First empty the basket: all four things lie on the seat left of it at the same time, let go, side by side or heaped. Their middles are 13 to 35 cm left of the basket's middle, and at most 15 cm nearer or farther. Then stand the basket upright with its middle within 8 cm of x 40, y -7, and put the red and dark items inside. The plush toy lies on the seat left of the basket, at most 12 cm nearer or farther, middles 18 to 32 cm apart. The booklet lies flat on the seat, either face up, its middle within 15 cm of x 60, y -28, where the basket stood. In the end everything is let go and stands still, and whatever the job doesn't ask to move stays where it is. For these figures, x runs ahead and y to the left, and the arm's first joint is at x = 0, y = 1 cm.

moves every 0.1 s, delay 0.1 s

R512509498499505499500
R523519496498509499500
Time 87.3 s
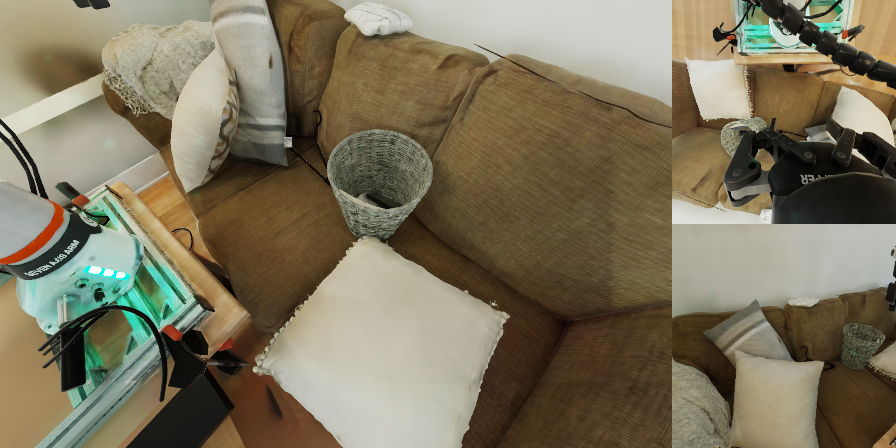C560 R406529364499598481424511564088e341450277

R533526494497513498500
R541530493496515498500
R543531493495517497500
R544531493495517497500
R534524495496514498500
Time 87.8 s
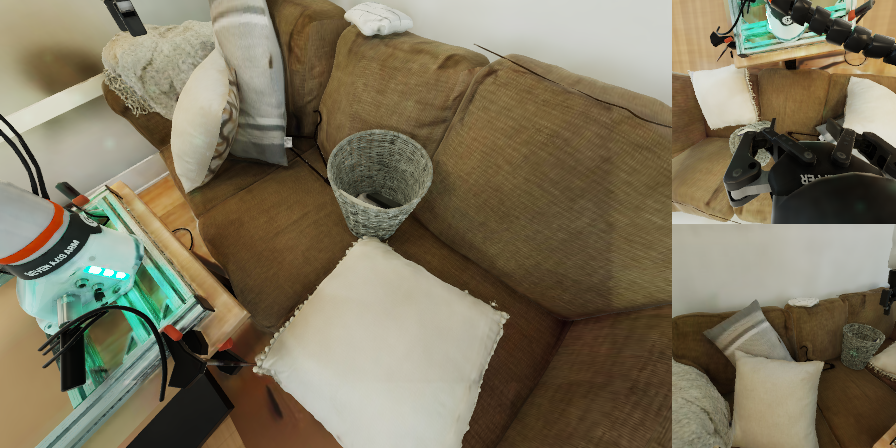C560 R417539362498598478434515574088e345448284

R534523495496514498500
R536523495496514497500
R541524494496516496500
R535519496497513497500
R537520496496513498500
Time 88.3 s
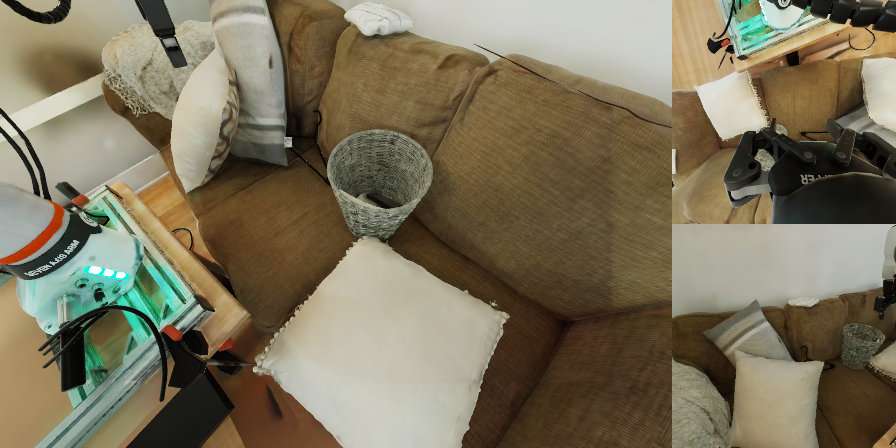C560 R428549360496597475448519583088e353445292

R539521497496514497500
R543524496496516497500
R536520497496513498500
R537522497496514498500
R540523497496515497500
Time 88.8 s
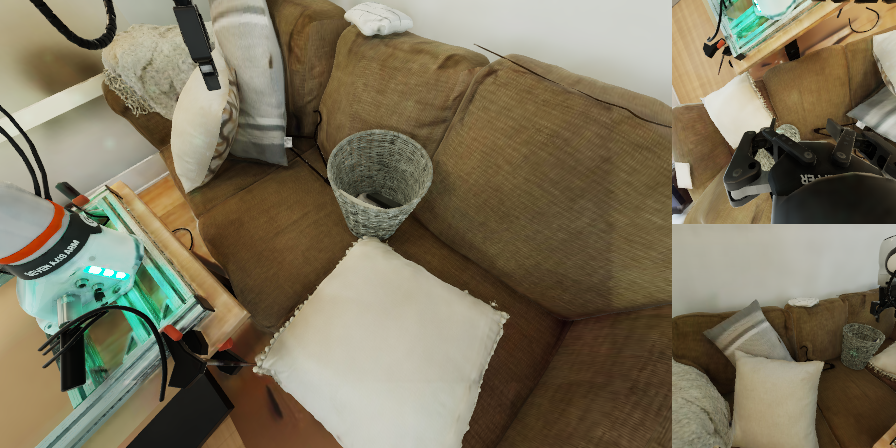C560 R440558358494596473462523589088e363445300

R543526496495516497500
R537521497496513498500
R538522497496513498500
R540523497496514497500
R544526496495516497500
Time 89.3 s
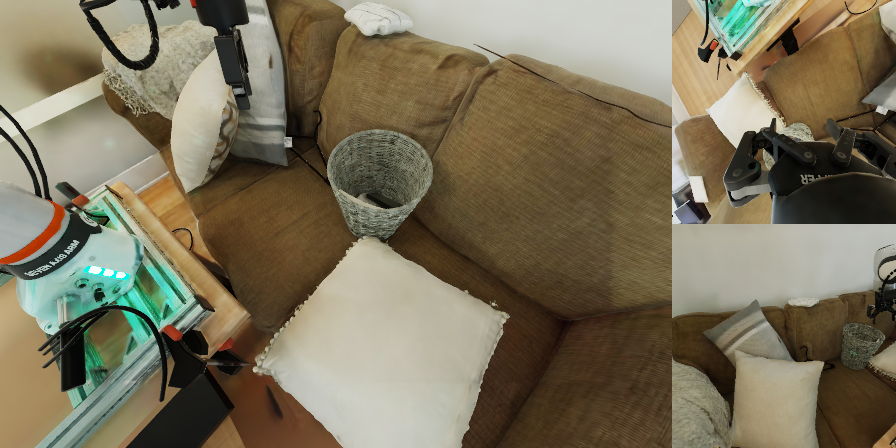C560 R451567356492595470477527593088e375446308

R537522496496513497500
R539523496496513498500
R540525496496514497500
R544527496495515497500
R538522497496513497500
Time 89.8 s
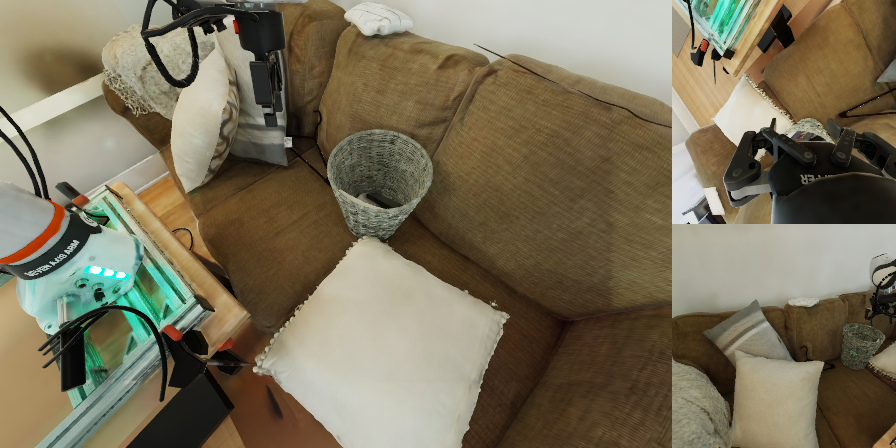C560 R462576354489594468494531595088e387450314

R539524497496513498500
R541525496496514497500
R545527495495515497500
R538523496496513497500
R539525496496513497500
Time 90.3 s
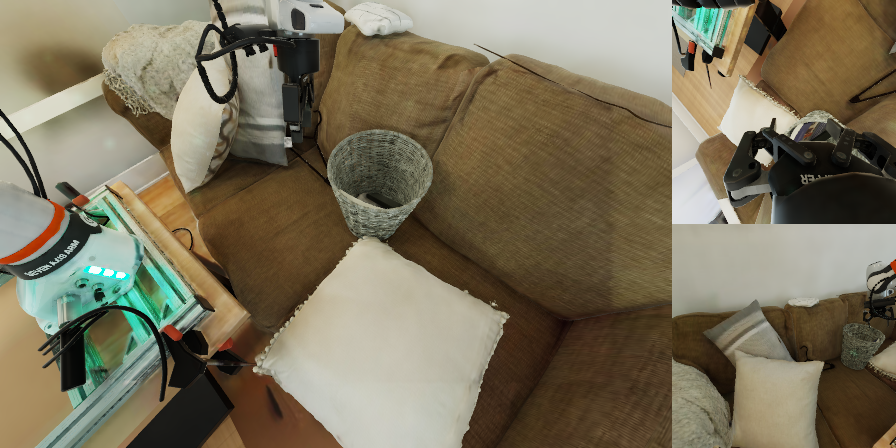C560 R474585353486593467510535593088e399457320

R540526496495514497500
R544528495495516497500
R537523496496513498500
R537525495496513498500
R536527495496515499500
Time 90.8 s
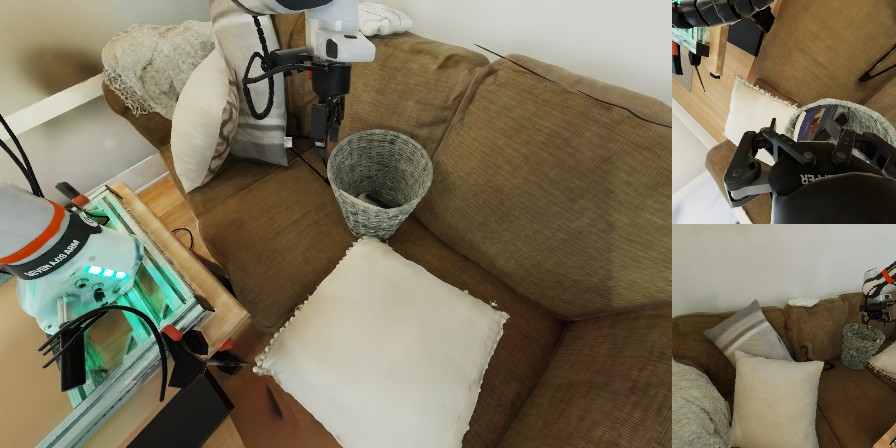C560 R486595351484592465525538589088e410466325

R536527496496515499500
R536530496496514500500
R533530496497512500500
R529528497497510501500
R520519498498507501500
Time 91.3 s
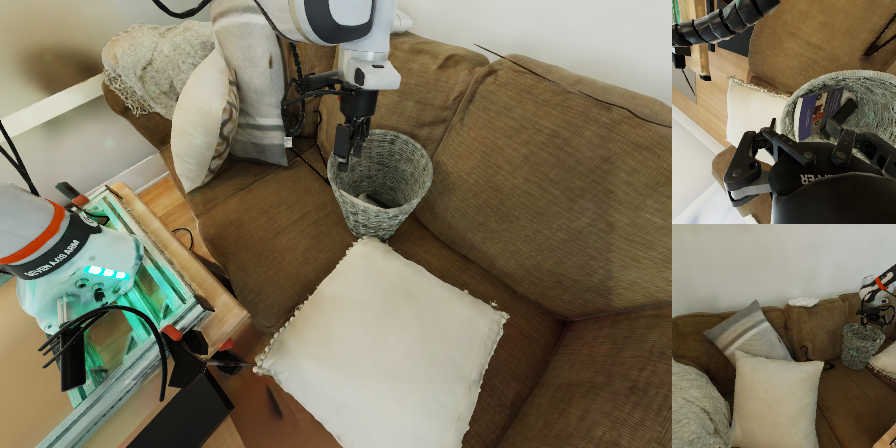C560 R498606348482592465538540583088e419477329

R517515499498507501500
R514511499498506501500
R513510499498506501500
R512509498499506501500
R511508498499505501500
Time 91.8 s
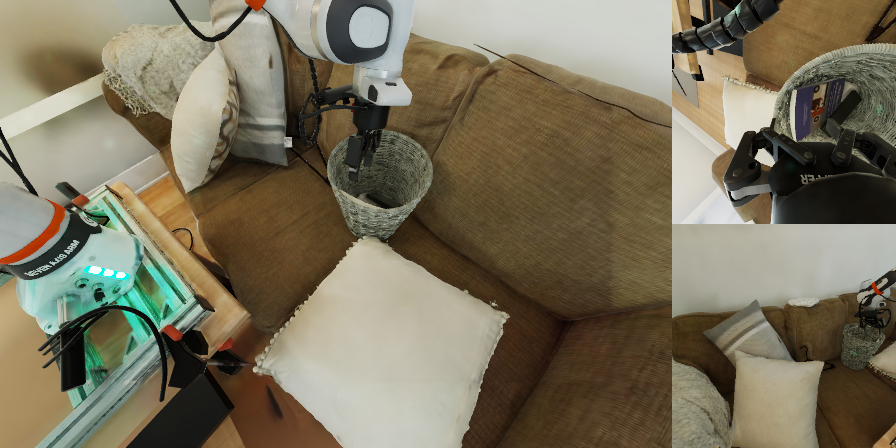C560 R503613348481591464542541581088e424484331

R509507497499505501500
R508506498499505502500
R508506498499505502500
R508506498499505501500
R506504498499504501500
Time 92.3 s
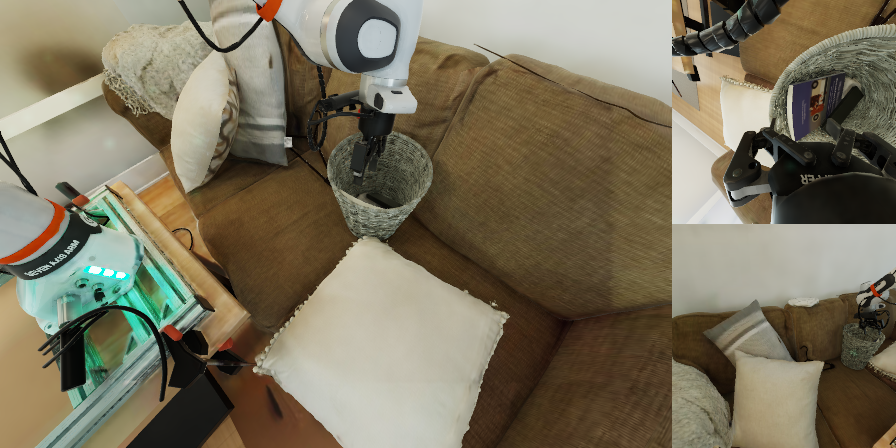C560 R506616347480591464545541580088e427488331

R504501499499504501500
R503499500499503502500
R502498500499503502500
R501497499500503502500
R501498499500503501500
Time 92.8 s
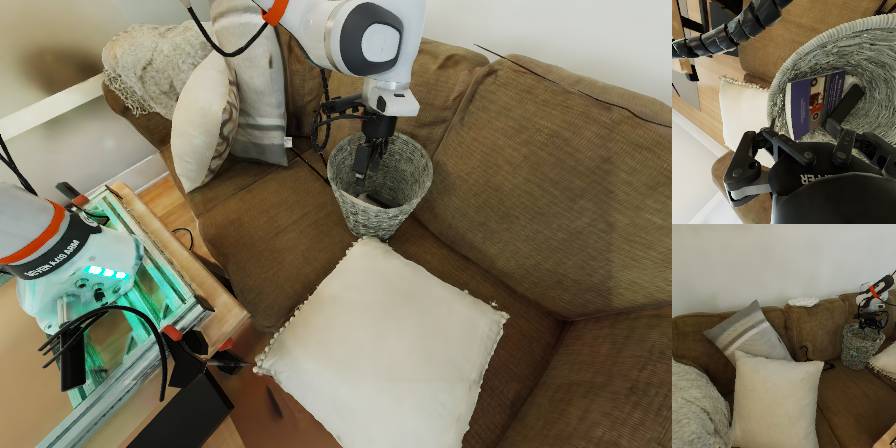C560 R507617347480591464545541579088e427490331

R501498499500503501500
R501498499500503501500
R501498499500503501500
R501498499500503501500
R501498499500503501500
R501498499
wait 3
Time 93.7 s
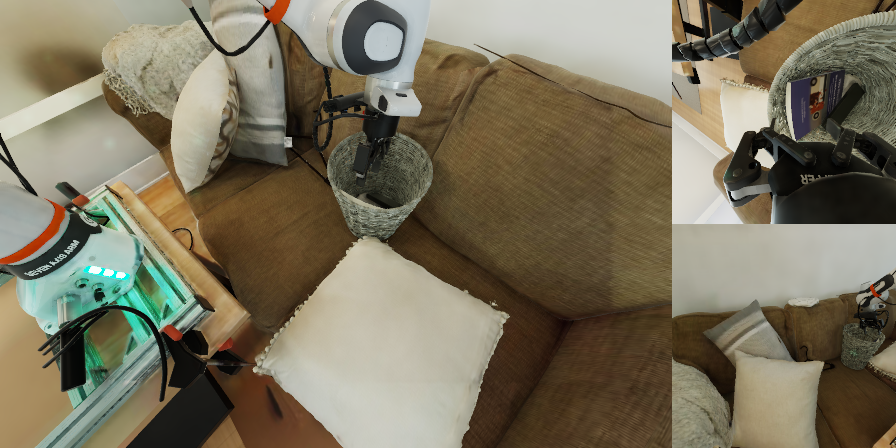C560 R507616347479591465547541578088e428490331

hold
hold
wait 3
R497513498500499500500
R495526495500498500500
R494536494500497500500
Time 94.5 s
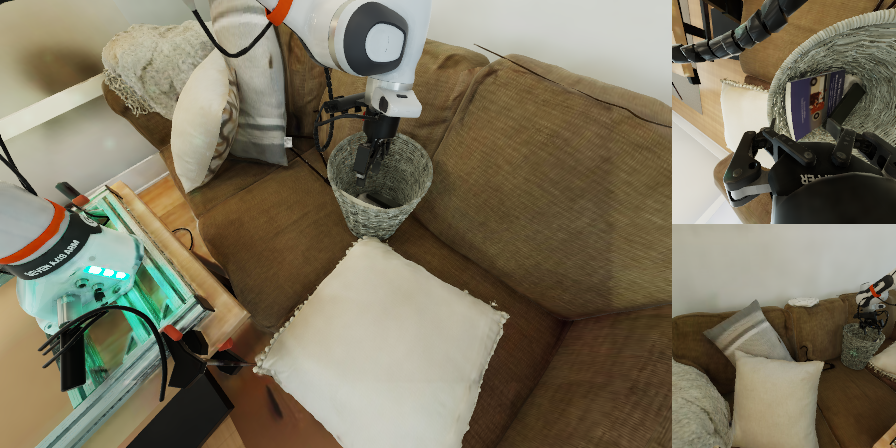C560 R507618346478591464547542578088e428492331

R495542494500496500500
R497536494500497499500
R499529494501497498500
R502522495501497498500
R503518495501498498500
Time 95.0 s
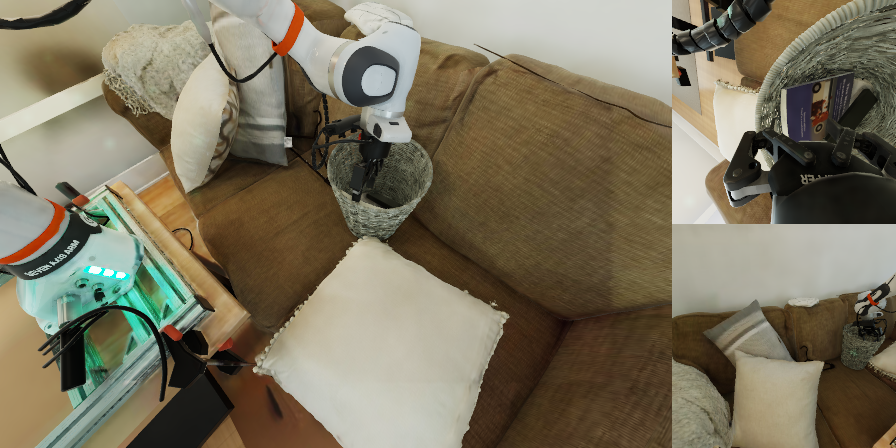C560 R504630345477590463545543578088e431498332

R504514496
R505512497500498498500
R506510499501498497500
R507509500501498497500
R509505503505498495500
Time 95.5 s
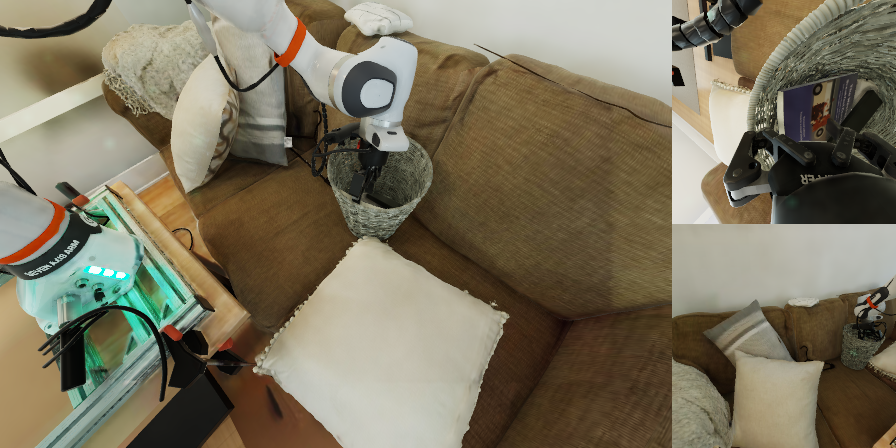C560 R503635344477590464545543578088e431500332

R510502507508498493500
R511499510511499492500
R510496513514498491500
R508494517516498491500
R506493519517497491500
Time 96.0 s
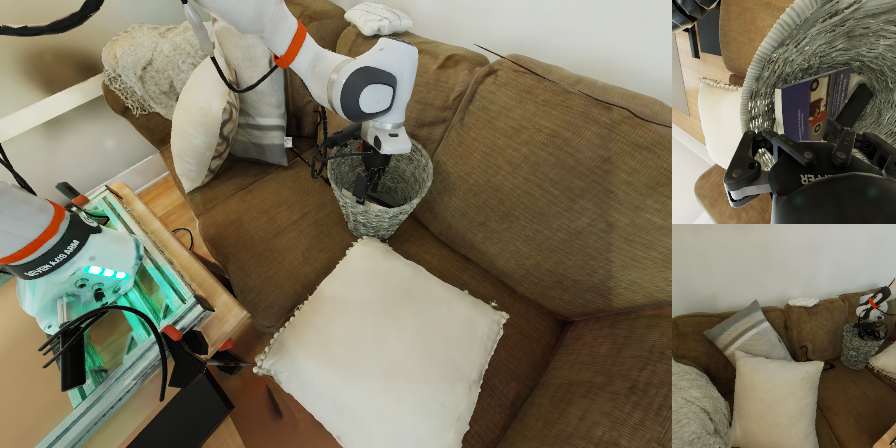C560 R507635345482593469548536580088e432498331

R503493520518497491494
R501494520519497490494
R499494519519497490489
R496493516518497490493
R494491511517496491487
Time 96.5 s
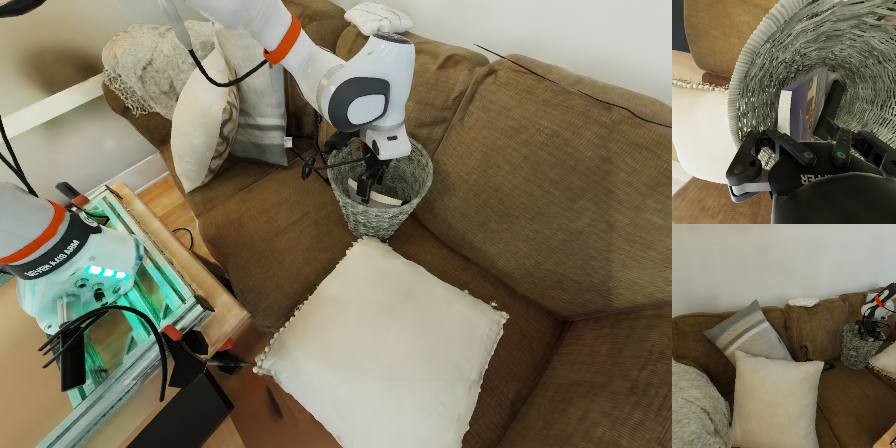C560 R511634350492599487551515584078e431492325

R493488507517496491492
R492487504517496491483
R491486501516496490489
R490486499516496490480
R489486498515496490488
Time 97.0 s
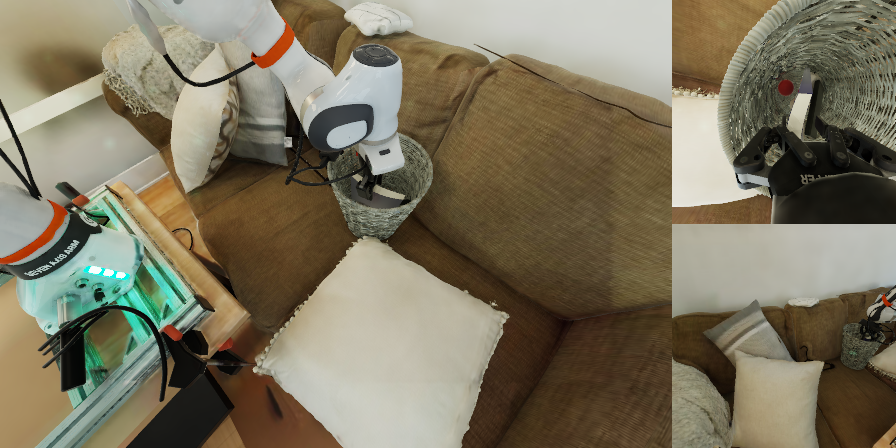C560 R512633353503600507552492585055e432488318

R488487498511496493490
R489488498506496495500
R489489499503496497500
R490489501501496497500
R491489501501496497500
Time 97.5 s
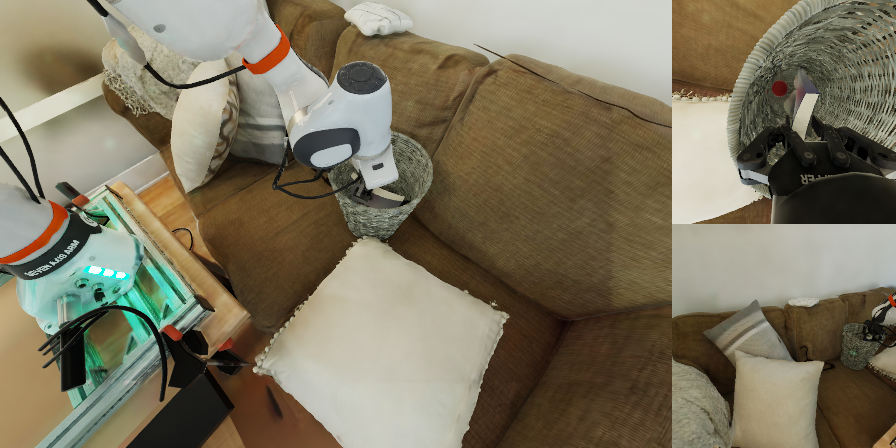C560 R512633352508598518551481584044e433487310

R491489500500497497500
R491490499500497497500
R492490499500497497500
R492490499500497497500
R492491499500497498500
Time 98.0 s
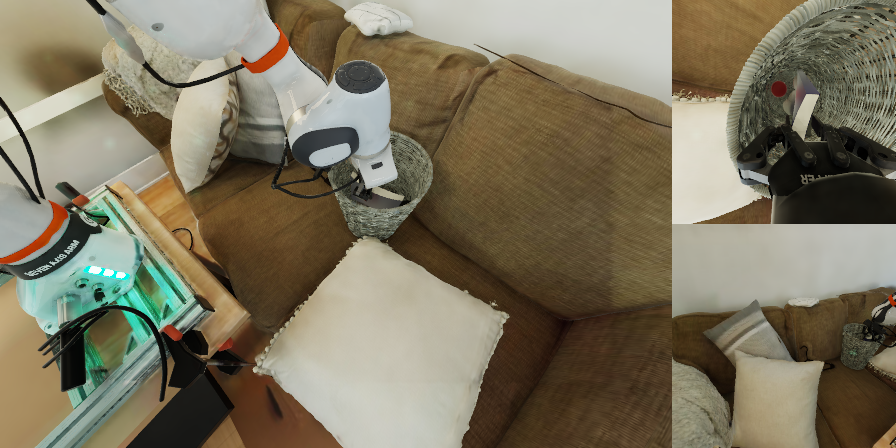C560 R511632352509598518551480584044e433486310

R492491499500496498500
R492491499500496498500
R492491499500496498500
R492491499500496498500
R492491499500496498500
R492491499500497498500
R494493498
R496496498
R498498498
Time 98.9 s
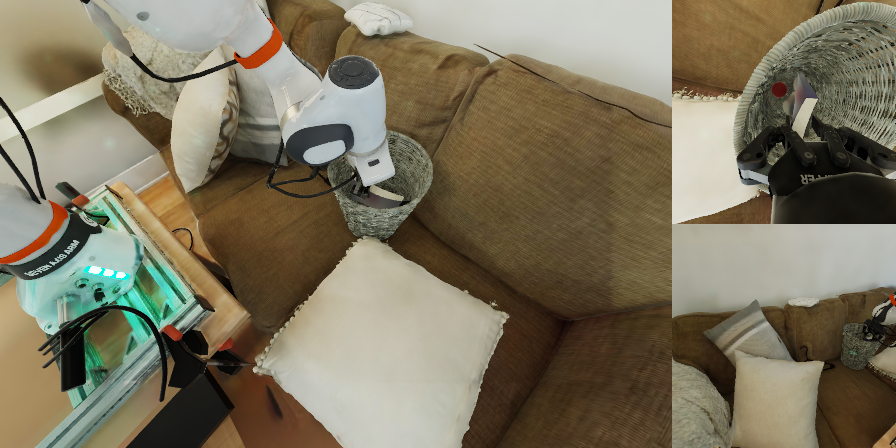C560 R510630352509598518548480585044e432484310

hold
hold
hold
hold
R500500499500500499460
R500500499500500499460
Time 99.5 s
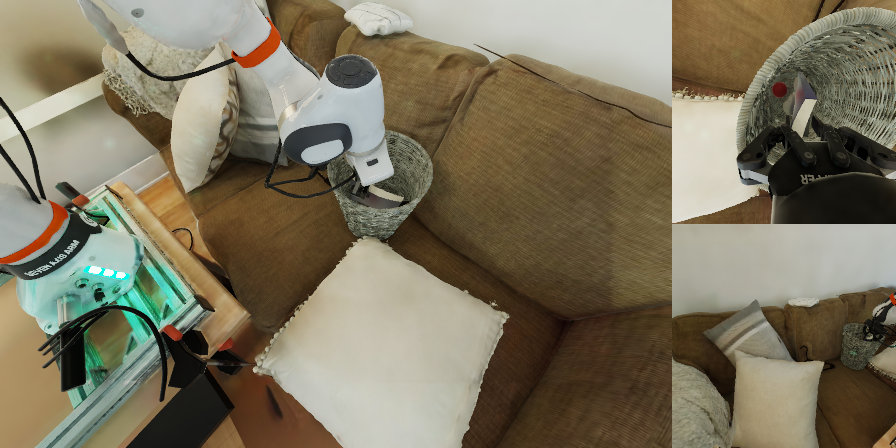C560 R509630352510598518548479585042e431483310

R500500500500500500460
R501500500500500500469
R499502500500500500477
R498504498499500501478
R499503498500500501478
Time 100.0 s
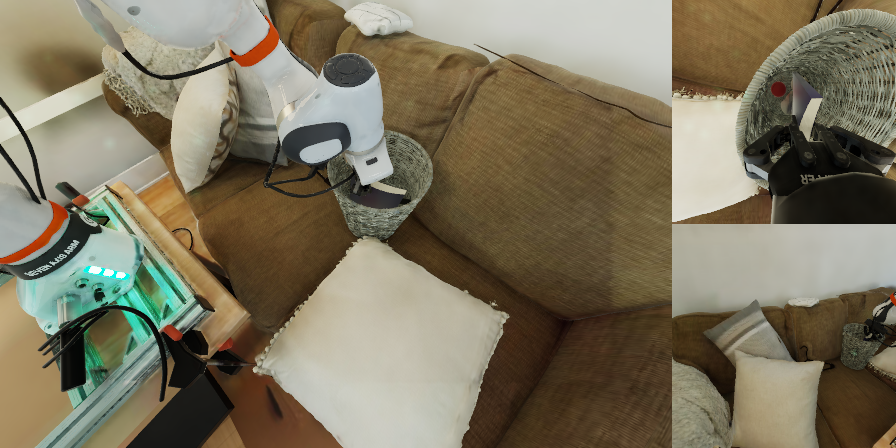C560 R510629353511598519548478585022e431482310

R499503498500500501478
R499503498
R499503498
R499503499
R500503499
R500488499
R500472499
R499457499
R499445499
R497437500
R496433500
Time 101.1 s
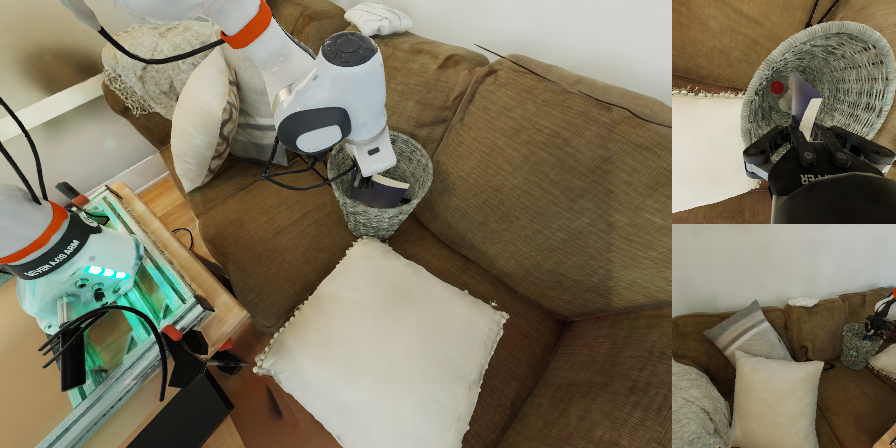C560 R510620352511598519548478585022e427477308

R495426499
R495421499
R495416498
R495414498
R495414498
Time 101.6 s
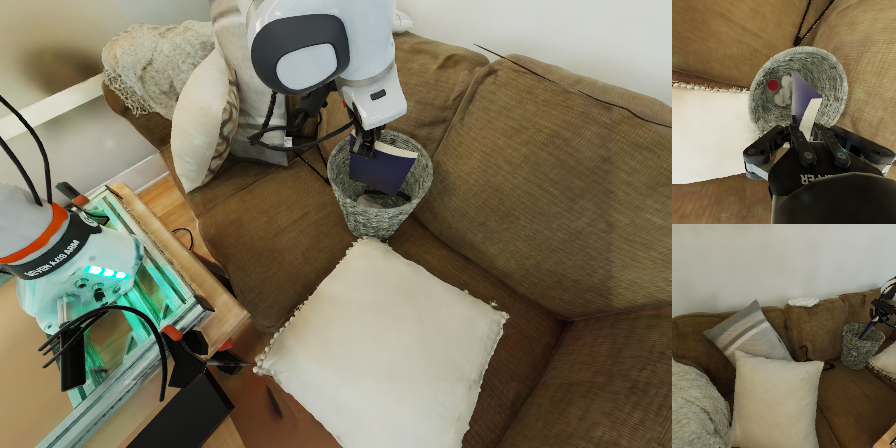C560 R511594353511598519548478585022e414464306

R494415498
R495415498
R497415498
R500439499
R502462500
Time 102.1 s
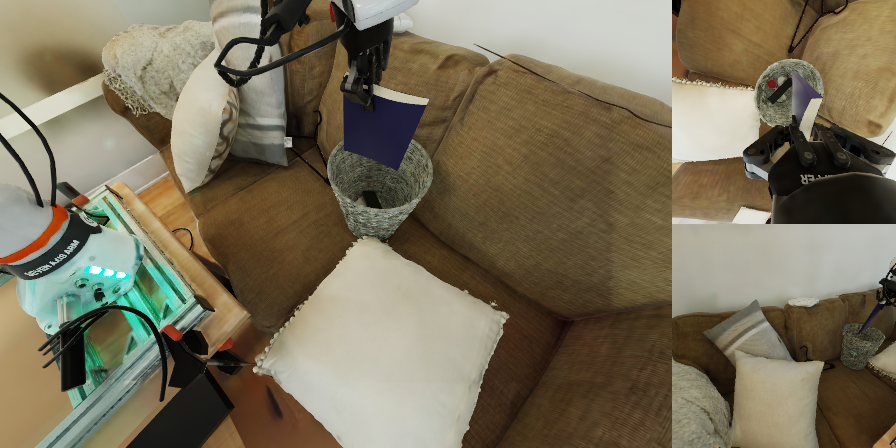C560 R509565352511598519548478585022e399454305

R503484500
R504495500
R505497501
R505497501
R506497501
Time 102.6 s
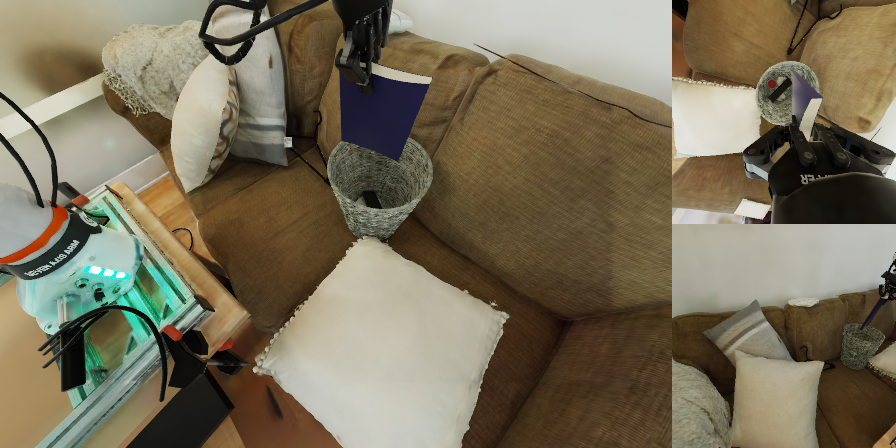C560 R508559352511598519547479585022e395452305

R506497501
R506497501
R506497501
R506497501
R506497501
R506497502
R505498502
R504499502
R503499501
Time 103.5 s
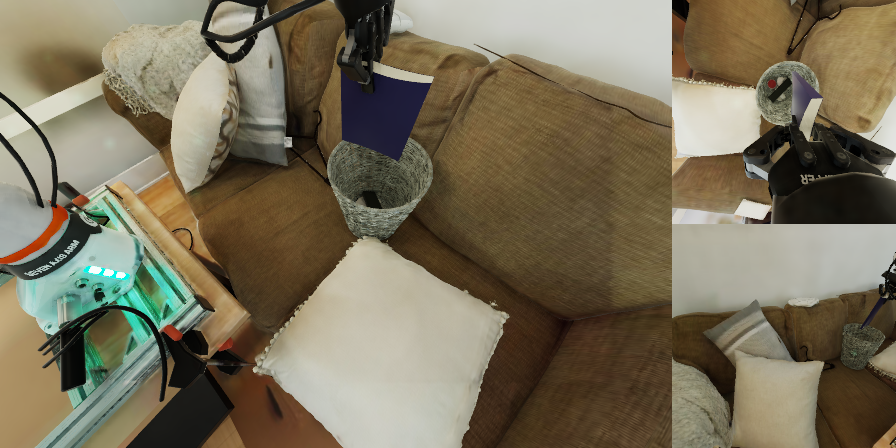C560 R509558352510598519548479585022e396452305

R503499501
R502499501
hold
hold
hold
